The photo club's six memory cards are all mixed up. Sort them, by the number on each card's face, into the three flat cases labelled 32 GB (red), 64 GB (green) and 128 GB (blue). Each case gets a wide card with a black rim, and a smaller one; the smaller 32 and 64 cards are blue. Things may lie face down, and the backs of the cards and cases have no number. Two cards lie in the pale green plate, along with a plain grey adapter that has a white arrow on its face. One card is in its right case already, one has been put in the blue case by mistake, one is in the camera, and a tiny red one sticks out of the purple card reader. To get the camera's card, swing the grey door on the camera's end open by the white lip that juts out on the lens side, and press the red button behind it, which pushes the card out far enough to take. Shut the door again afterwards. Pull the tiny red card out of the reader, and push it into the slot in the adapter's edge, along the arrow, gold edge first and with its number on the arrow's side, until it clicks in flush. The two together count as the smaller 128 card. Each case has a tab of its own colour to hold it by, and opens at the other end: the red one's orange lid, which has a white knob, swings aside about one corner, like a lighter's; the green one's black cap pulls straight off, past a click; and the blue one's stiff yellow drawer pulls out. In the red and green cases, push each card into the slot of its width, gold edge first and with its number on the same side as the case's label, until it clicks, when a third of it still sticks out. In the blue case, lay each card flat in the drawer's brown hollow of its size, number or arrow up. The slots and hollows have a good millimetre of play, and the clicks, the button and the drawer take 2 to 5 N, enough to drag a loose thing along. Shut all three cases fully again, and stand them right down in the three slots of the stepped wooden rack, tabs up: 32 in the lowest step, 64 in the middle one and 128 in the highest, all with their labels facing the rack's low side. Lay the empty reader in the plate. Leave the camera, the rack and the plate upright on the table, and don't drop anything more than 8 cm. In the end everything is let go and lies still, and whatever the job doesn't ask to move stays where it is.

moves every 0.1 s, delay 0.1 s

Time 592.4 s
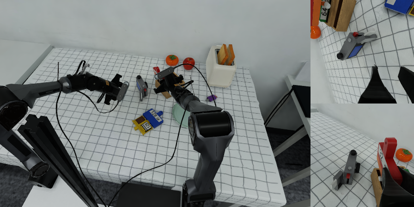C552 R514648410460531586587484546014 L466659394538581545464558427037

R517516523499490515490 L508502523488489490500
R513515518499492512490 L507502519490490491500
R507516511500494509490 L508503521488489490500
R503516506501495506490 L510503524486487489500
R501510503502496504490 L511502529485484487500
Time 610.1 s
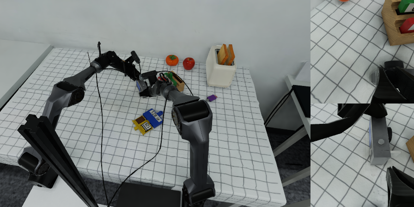C552 R496672406471576558592504540000 L483671435558577527541501409020

R500502495
R500502497
R500502498
hold
hold
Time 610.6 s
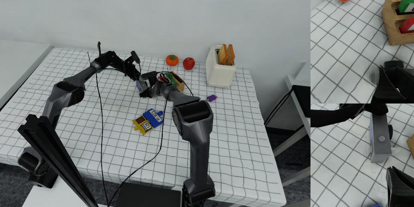C552 R496672405471576557591505540000 L483671435558577527541501409020

hold
hold
R508487500499503500540 L501500500500500499525
R516474501498507500540 L500500500500500499525
R517471502499508501537 L501500500500501500520
R523468505499511500517 L504500498
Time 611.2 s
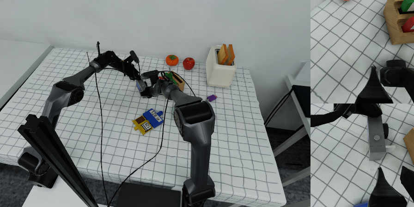C552 R500666405474578557594506534045 L481671436558577527543500410043

R528469505498513500505 L504499498
R527474505497513500500 L504500498
R533476505497515500500 L501491497
R536478505497517501500 L497482495
R533482505497516501500 L496479496
